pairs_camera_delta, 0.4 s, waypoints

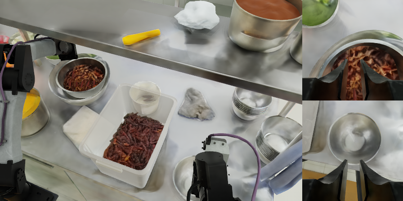R 149 226 672, 11 -13 98, 99 13 -10, 21. L -372 -208 1099, -7 -17 98, 99 -13 5, 22. Camera 872, 0 -63 -78

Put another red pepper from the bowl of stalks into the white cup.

R: position x=+0 y=+0 z=+0 rotation rx=-0.1 ry=-0.1 rz=+0.0 grip=+1 | L: position x=-9 y=+41 z=+24 rotation rx=-6.0 ry=-2.8 rz=-1.7 grip=-1
